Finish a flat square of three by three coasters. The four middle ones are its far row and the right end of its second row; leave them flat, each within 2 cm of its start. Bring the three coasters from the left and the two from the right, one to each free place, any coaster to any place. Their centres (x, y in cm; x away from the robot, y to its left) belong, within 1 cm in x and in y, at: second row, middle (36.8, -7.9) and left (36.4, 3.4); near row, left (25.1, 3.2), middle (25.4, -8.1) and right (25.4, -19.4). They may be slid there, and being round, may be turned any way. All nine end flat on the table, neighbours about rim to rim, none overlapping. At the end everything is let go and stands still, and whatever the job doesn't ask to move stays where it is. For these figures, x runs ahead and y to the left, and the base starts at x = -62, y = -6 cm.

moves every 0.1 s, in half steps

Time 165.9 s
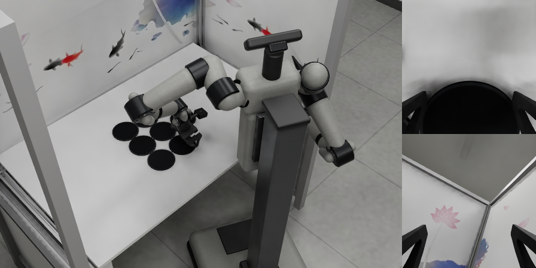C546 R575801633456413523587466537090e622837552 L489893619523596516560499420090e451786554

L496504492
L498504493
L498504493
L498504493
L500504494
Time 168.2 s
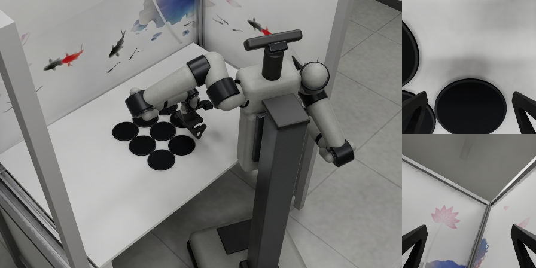C546 R575801633456413523587466537090e622837552 L491883621511599508560500420090e451786559

L508496507
L507496504
L503498503
hold
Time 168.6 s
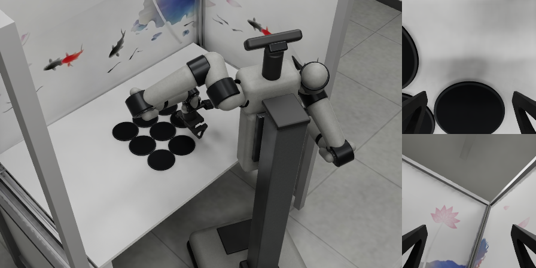C546 R575801633456413523587466537090e622837552 L492882621512599509560500420090e451786560

hold
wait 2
L505500516
L512500535
L521500559501496498500
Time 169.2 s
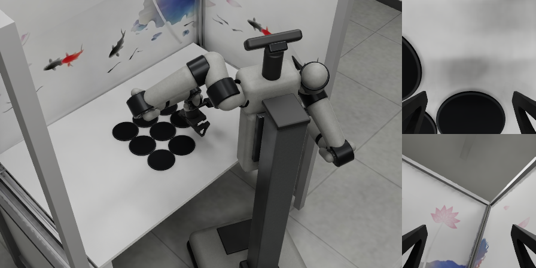C546 R575801633456413523587466537090e622837552 L495882626513599509560499420090e452790563

L522498574
L536496596503492499500
L547496608505490497500
L555494616506486496500
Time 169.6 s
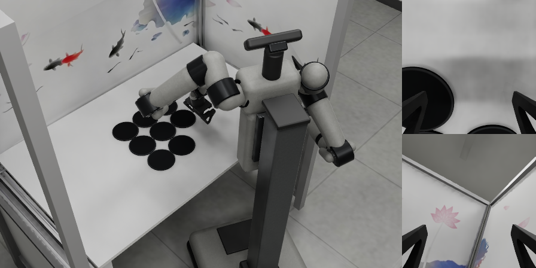C546 R575801633456413523587466537090e622837552 L502882645514598512565501424090e458800575

L559494609504482495500
L562494608504478495500
L566496608504474495500
L569502604503470497500
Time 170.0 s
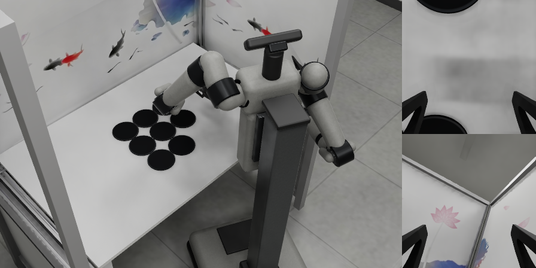C546 R575801633456413523587466537090e622837552 L513880667514597517577500436090e472811590

L573506599503466497500e607550572
L572510584505464497500
L566514570503464497500
L554522543501472496500
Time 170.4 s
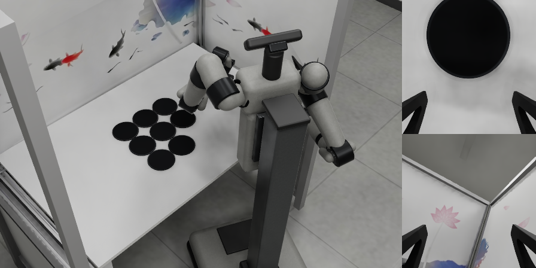C546 R575801633456413523587466537090e622837552 L525882684512596524590500456090e492820601

L539524527501476498500
L524518516500484500500
L510518507499488502500e527506507
L505510504499494502500
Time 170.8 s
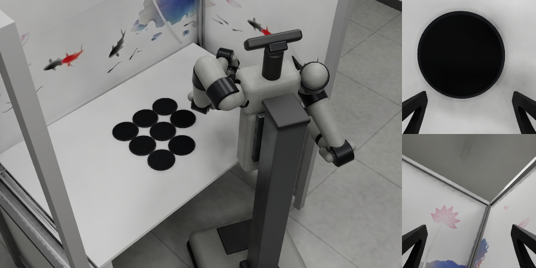C546 R575801633456413523587466537090e622837552 L529884687510596526594500466090e501823603

L498506499
L497504497
L494504498
L494504498
L494504498
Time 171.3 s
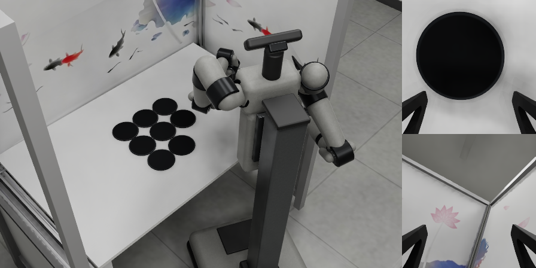C546 R575801633456413523587466537090e622837552 L530885688509596525594500466090e502823604

L496504499
hold
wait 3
B503497500
B507494500
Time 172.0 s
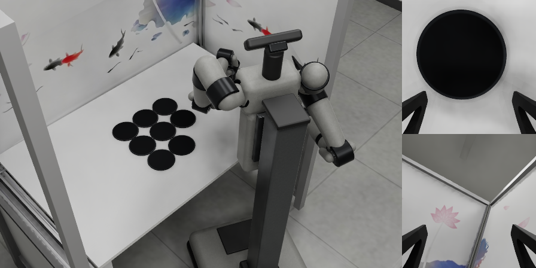C546 R576801633456413523587466537090e622837553 L529885687509596525594500467090e502823604

B511491500
B514490500
B515490500
B516490500
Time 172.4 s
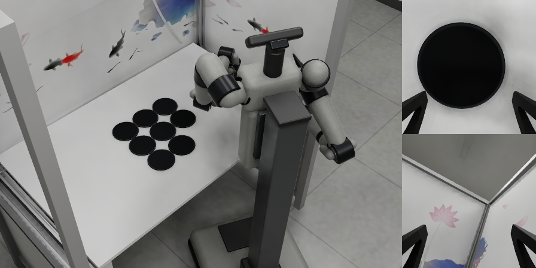C546 R577801636456413523587466537090e623837556 L531885691509596525594500467090e503823607

B516490500
B516489500
B516489500
B516489500
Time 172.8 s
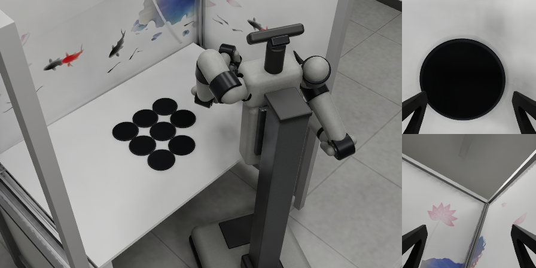C546 R578801641456413523587466537090e624837560 L532885696509596525594500467090e505823612

B516490500
B516490500
B516490500
B515490500
